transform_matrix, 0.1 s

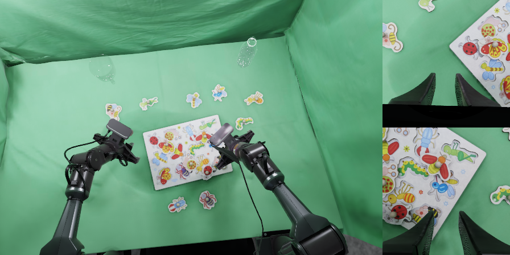R 353 -141 88, 24 17 -96, 64 -77 2, 28. L 396 203 99, 29 -25 -92, -58 -81 4, 29. Camera 251 -7 1037, 19 -2 -98, -10 -100 0
right matrix: 0.734 0.636 0.238 0.353 0.612 -0.772 0.172 -0.141 0.293 0.020 -0.956 0.088; gripper: 0.028
left matrix: 0.760 -0.579 0.294 0.396 -0.523 -0.814 -0.251 0.203 0.385 0.038 -0.922 0.099; gripper: 0.029

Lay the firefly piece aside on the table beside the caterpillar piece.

right matrix: 0.630 0.757 0.171 0.401 0.732 -0.653 0.192 -0.095 0.257 0.004 -0.966 0.072
left matrix: 0.638 -0.735 0.228 0.468 -0.645 -0.672 -0.364 0.163 0.421 0.086 -0.903 0.084; gripper: 0.028
